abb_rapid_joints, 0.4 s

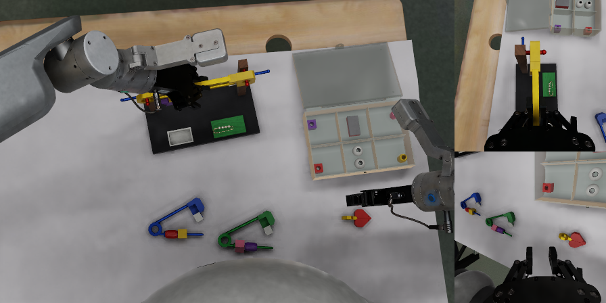R joints 37 88 -74 -124 121 39 -16, 233 -215 143, 6 51 -86, 4 -86 -51, 22. L joints -92 37 117 -92 -64 23 -29, 434 28 191, 8 -58 -81, -99 -11 -2, 8. Camera 133 11 1190, 19 -2 -98, -8 -100 0
T_ROB_R: MoveAbsJ [36.7,88.4,-74.1,-123.9,121.4,38.9,-16.0], vmax, fine, tool0;
T_ROB_R: g_MoveTo 22.3;
T_ROB_L: MoveAbsJ [-92.0,37.4,116.8,-92.2,-64.5,22.7,-29.4], vmax, fine, tool0;
T_ROB_L: g_MoveTo 7.8;

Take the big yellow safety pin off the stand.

T_ROB_R: g_MoveTo 21.4;
T_ROB_L: MoveAbsJ [-91.9,37.4,116.8,-91.8,-64.7,22.8,-29.4], vmax, fine, tool0;
T_ROB_L: g_MoveTo 0.0;
